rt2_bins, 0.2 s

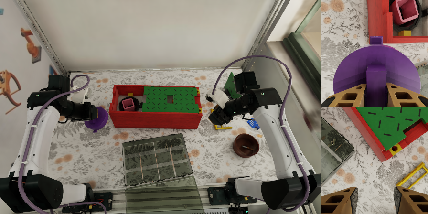R 271 -224 238, 32 38 -87, 77 -63 0, 39. L 297 269 219, 33 -31 -89, -10 -95 29, 18. Camera -102 16 879, 54 -3 -84, -5 -100 1

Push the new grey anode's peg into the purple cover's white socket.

0 128 128 129 129 128 128 144 127 138 108 142 151 134 255
